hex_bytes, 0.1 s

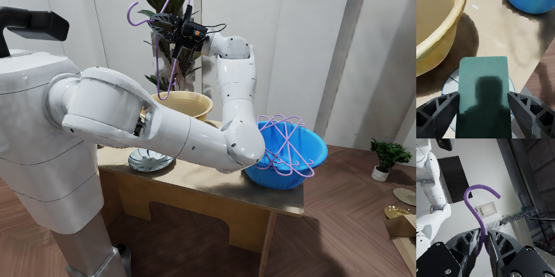R -158 55 749, -94 -32 10, 33 -89 31, 13. L -257 482 837, 49 86 13, 35 -6 -94, 58. Camera 637, 0 51 86, 100 0 0

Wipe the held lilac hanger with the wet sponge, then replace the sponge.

800800800800800800FFF7BF7F18A58287CF808C8B
